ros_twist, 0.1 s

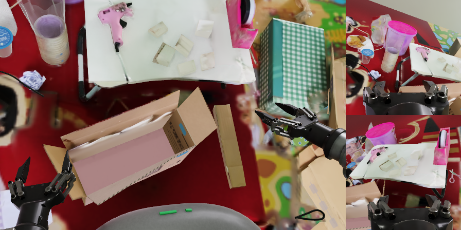R 419 -228 357, 67 44 -60, 37 -90 -24, 80. L 312 291 351, 88 -8 -47, 8 -95 31, 80. Camera 140 201 1079, 33 -23 -91, -8 -97 22

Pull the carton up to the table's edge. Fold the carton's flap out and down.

right_twist: {linear: {x: 0.006, y: 0.123, z: -0.045}, angular: {x: 0.09, y: 0.54, z: 0.19}}
right_gripper: {position: 0.074}
left_twist: {linear: {x: -0.140, y: -0.034, z: -0.068}, angular: {x: -0.24, y: 0.37, z: 0.41}}
left_gripper: {position: 0.073}
